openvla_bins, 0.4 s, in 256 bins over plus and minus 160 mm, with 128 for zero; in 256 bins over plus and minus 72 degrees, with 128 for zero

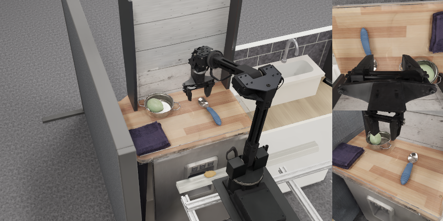R 97 -50 1251, 2 68 74, -96 23 -18, 51. Camera 978, 0 -71 -71

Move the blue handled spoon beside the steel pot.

165 139 175 126 118 120 187
